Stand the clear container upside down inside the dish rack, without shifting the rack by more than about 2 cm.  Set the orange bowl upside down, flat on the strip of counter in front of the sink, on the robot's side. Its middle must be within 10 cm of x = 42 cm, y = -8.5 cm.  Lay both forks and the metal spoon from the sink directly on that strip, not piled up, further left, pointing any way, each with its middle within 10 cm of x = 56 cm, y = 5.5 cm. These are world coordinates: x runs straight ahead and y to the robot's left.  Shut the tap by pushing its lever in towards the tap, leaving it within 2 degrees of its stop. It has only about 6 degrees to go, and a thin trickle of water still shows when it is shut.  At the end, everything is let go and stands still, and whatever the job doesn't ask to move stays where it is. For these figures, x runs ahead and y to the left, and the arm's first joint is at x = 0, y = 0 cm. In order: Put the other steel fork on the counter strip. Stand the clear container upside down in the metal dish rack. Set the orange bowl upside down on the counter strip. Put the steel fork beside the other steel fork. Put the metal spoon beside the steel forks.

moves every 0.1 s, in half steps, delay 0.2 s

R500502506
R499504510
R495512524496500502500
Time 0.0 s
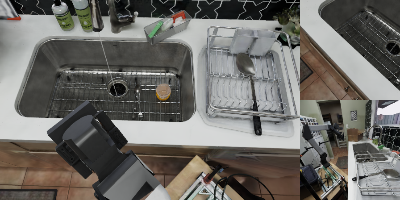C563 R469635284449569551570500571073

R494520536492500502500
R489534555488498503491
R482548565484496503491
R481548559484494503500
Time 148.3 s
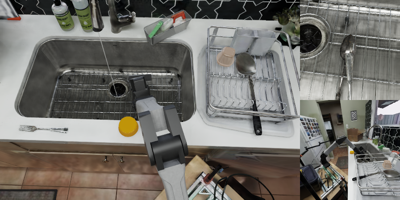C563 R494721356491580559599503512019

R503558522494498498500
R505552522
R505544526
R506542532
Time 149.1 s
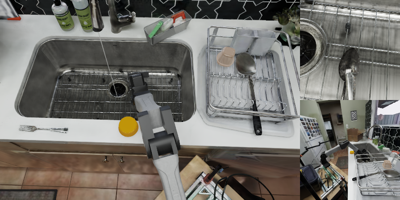C563 R492733367491580559599502513019

R508534498
R508534496
R510534495
R510536493
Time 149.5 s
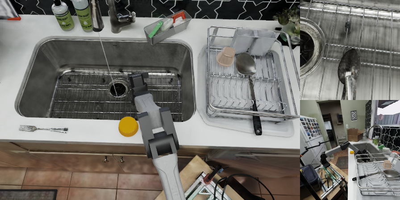C563 R492736368491580559599501513019

R510536493
R510532493
R510528491
R510522491
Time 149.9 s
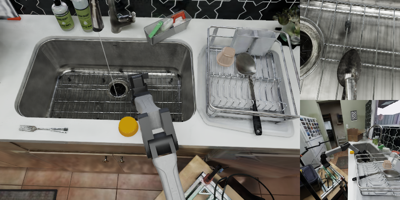C563 R491738369491580559599501513019

R510518491
R510518491
R510518491
R508516492
R504512492
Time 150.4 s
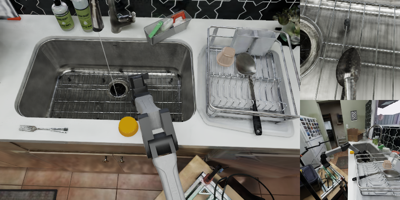C563 R492740369491581559599501513019

R498506496
R496502498
hold
hold
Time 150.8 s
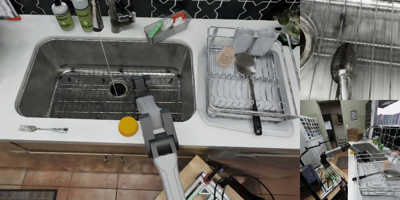C563 R493741368492581557599501512019

hold
R498500500500500500487
R500500500500500500487
hold
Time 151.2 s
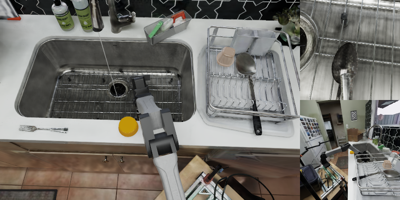C563 R493741368491582557599502513019

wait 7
R500494500
R500490500
R500474500
R500458498
R496422496
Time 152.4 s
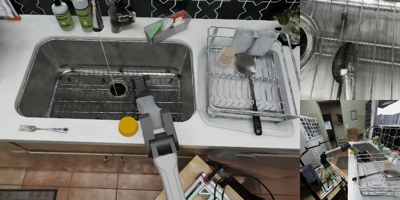C563 R493741368491582557599502513008

R492384498502498500500
R472344500506492502500
R473352518514492503500
R453336521518488505500
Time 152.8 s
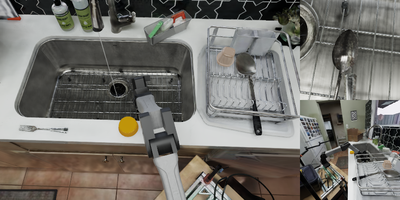C563 R494739363491585551599502513008

R432336502516480503500
R413336479512472503500
R425368484510476503500
R425364486512474505500
